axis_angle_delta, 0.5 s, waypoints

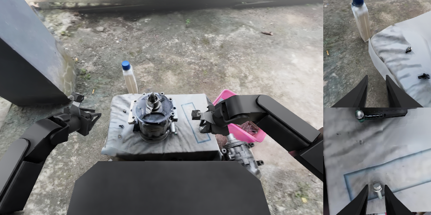R 422 -139 248, 1 36 -93, 100 -1 1, 26. L 471 275 278, 67 -36 -65, -47 -88 0, 29. Base. Camera 217 25 771, 50 -1 -87, 0 -100 1

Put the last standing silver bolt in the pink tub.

right position: -0.1 0.3 -0.3; rotation: 0.72 -0.60 -0.35 0.5; gripper: 0.0
left position: 0.0 0.0 0.1; rotation: -0.14 -0.98 0.15 0.1; gripper: 3.0
base: 0.0 0.0 0.0
